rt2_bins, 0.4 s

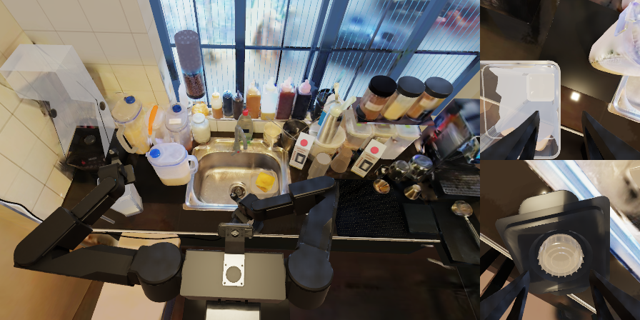R 296 -41 247, 0 0 -100, 71 -71 0, 64. L 363 457 452, 35 13 -93, 36 -93 0, 44. Camera -115 -19 1381, 54 2 -84, 4 -100 0

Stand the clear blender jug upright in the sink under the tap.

0 128 129 128 128 128 128 89 128 128 128 128 128 128 141
